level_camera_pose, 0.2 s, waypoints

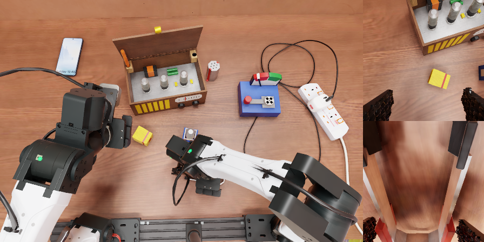R 99 772 89, 25 97 -4, 17 -1 99, 80. L -160 572 197, 8 82 56, 99 0 -14, 65. Camera 792, 0 95 32, 100 0 0
R525693272525597496517499599080 L460643299508582556599500486065

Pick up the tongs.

R525694272526596495518500598079 L460643299508582556599500486066
